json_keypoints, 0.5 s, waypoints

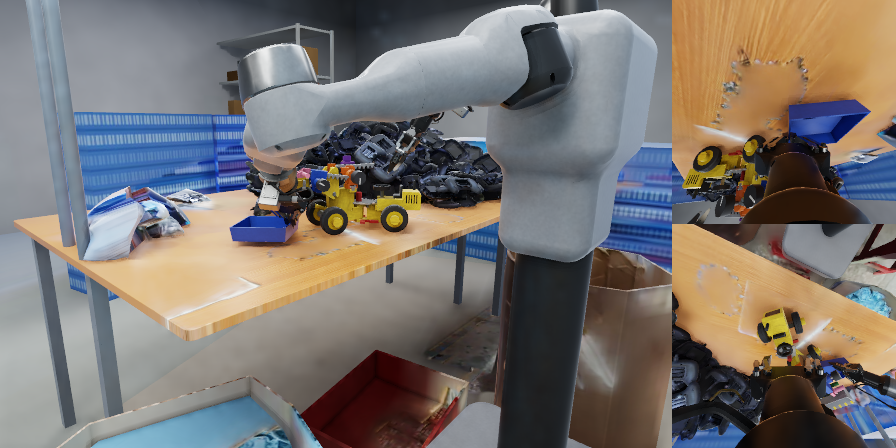R 463 -136 169, 46 18 -87, -36 93 1, 63. L 569 145 36, 46 -54 -70, 82 57 9, 4. Camera -249 853 295, 67 -71 -23, -73 -68 0
{"right": {"points": [407.5, -157.9, 273.3, 477.9, -174.6, 168.9, 447.7, -96.9, 169.4]}, "left": {"points": [514.1, 209.8, 120.7, 578.4, 151.3, 37.2, 559.0, 137.8, 35.1]}}

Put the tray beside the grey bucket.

{"right": {"points": [407.3, -157.3, 273.4, 478.3, -174.4, 169.2, 447.4, -96.0, 169.4]}, "left": {"points": [538.2, 200.9, 121.7, 602.1, 140.9, 39.1, 585.7, 129.5, 37.2]}}
